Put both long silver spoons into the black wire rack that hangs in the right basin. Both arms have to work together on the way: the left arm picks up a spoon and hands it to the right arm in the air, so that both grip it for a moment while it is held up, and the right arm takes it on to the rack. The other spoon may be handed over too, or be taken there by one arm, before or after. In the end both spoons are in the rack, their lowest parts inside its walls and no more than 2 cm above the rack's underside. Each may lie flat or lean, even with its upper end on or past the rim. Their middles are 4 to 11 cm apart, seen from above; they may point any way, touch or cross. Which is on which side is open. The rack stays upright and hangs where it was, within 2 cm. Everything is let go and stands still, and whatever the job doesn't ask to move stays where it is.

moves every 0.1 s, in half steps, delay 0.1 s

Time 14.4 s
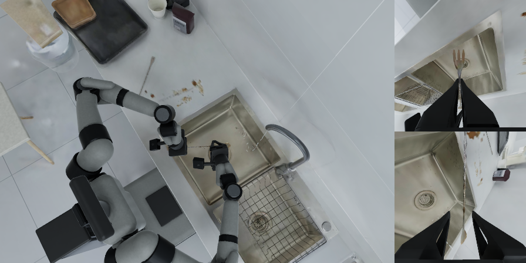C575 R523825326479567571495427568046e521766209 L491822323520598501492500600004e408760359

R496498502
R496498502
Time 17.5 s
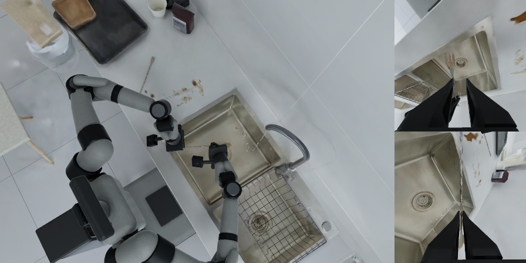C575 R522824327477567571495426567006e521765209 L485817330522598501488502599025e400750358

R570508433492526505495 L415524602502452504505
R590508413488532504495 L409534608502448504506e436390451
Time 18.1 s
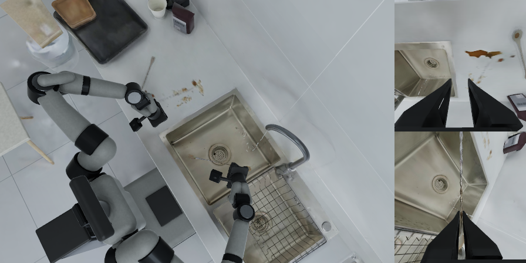C575 R547826303494574567522435573006e518756195 L463825361518597513440501580035e385726347

R601510399485538505495 L417534599501448503500
R599508399485538505495 L425530590499454502505
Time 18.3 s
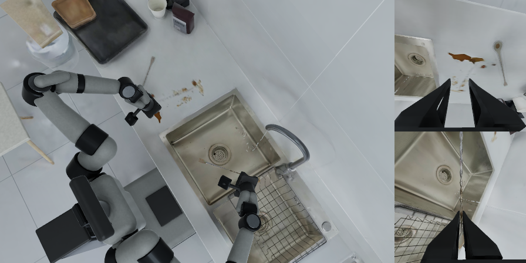C575 R557827293501577564533439572006e516753192 L455828372515597517426500568038e384724345

R600508401487536506495 L431530581499458502500
R600508401487536506495 L439534572499460502500
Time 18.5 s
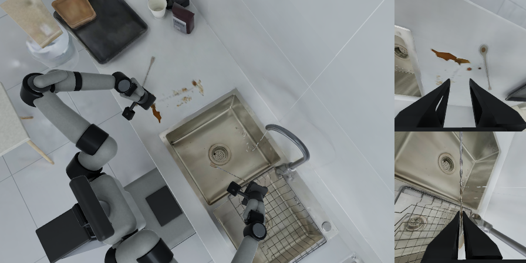C575 R567828284507580560543443570006e515751190 L448830381512598519417500556040e384724345

R596510400486536507495 L445538562499462502500
R593512401486536507495 L458548547497468501500
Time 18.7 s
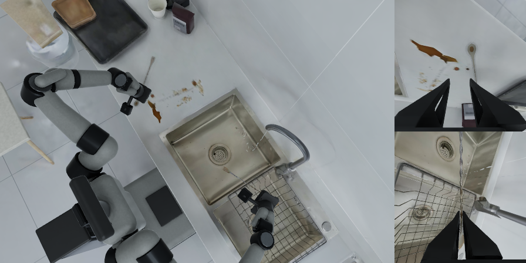C575 R577828274513583554553448567006e515750190 L442833388509597521410499544040e385725346

R595510402487538506495 L470556531498472499500
R591522407487536506495 L481560514497476498500
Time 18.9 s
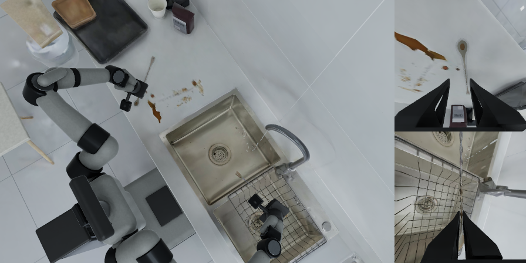C575 R587828264518585549562452562006e515750190 L439838393508597522406499535040e385727347

R587536411487534508495 L487558506497480501500
R570562433490530508495 L492548502497488501500
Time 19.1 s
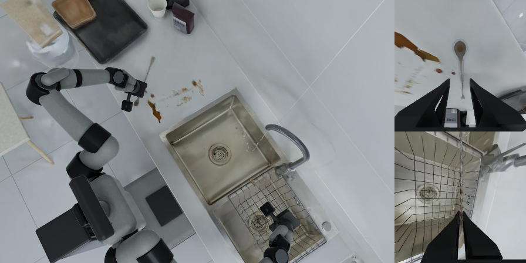C575 R598830252523588540570456556006e516751191 L438843394507597522404500529040e386731349

R547584464493522507495 L494540498
R525600487496510507495 L494530498
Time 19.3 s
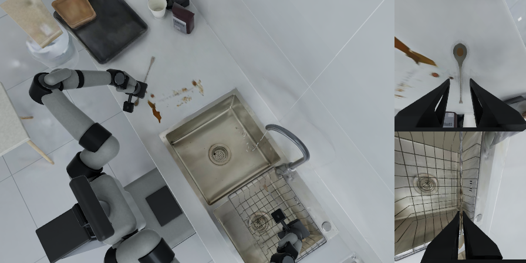C575 R604836247526590536576458550006e518756194 L437847394506598521404500527040e386733350

R511604498 L498520499
R502592511 L500510500
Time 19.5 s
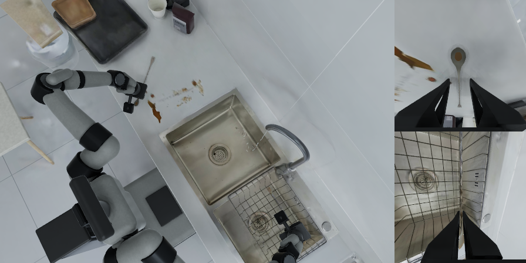C575 R606846245525591534577460549006e519763198 L437849394506598520404500526040e386734350

R499584516 L500504500
R497570519 L502502501
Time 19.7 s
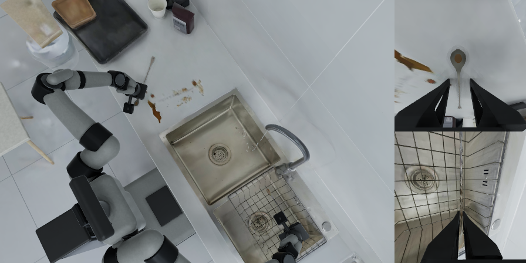C575 R607852245524591534577461550006e520767201 L437849394506598520404500526040e387735350

R498560518
R497548515
